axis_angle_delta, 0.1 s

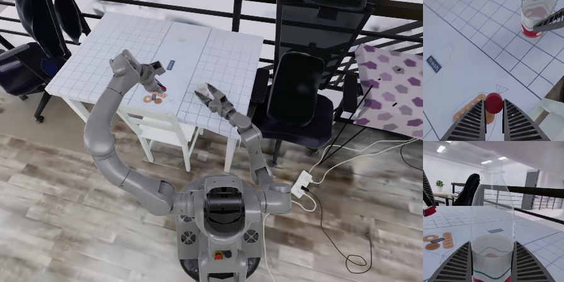R 624 85 125, 79 60 -12, 61 -79 12, 66. L 606 295 153, 39 -20 -90, -85 -46 -27, 28. Camera -194 39 1053, 47 0 -88, -2 -100 -1

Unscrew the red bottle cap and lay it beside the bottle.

right position: 0.2 5.4 0.2; rotation: 0.37 0.37 0.85 5.3; gripper: 2.6
left position: 1.7 5.2 -3.8; rotation: 0.93 0.35 -0.12 4.2; gripper: 0.0
